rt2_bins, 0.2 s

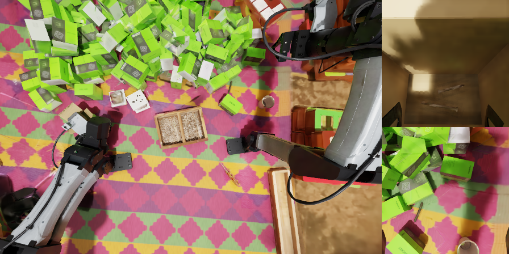R 282 -356 300, 48 1 -88, 0 -100 -1, 98. L 168 351 24, 55 44 -71, 63 -78 0, 68. Camera 52 -1 720, 8 -8 -99, -13 -99 7

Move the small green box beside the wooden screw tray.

0 128 128 128 128 128 128 0 127 129 133 130 131 127 85
